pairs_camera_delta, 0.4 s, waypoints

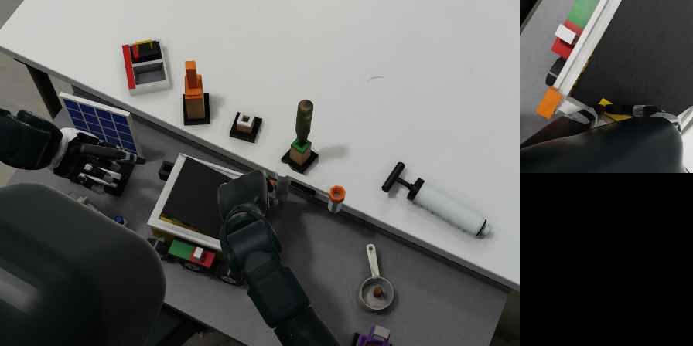R -36 84 1280, -14 44 89, -21 -89 41, 0, tips -25 106 163, -33 132 192, -35 84 132, -58 91 125, -76 101 110. L -195 -22 1239, 94 -3 35, -35 -7 93, 23, tips 35 84 176, 43 145 193, 45 88 133, 67 94 123, 84 103 107. Camera 1214, 0 -44 -90

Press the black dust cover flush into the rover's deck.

R: position x=-2 y=-3 z=-5 rotation rx=+0.1 ry=-0.5 rz=+0.0 index index_x=+0 index_y=+0 index_z=+0 | L: position x=-53 y=-58 z=-13 rotation rx=+25.7 ry=+1.8 rz=+19.6 grip=+7 thumb thumb_x=+0 thumb_y=+1 thumb_z=+0 index index_x=+0 index_y=+0 index_z=+0 middle middle_x=+0 middle_y=+0 middle_z=+0
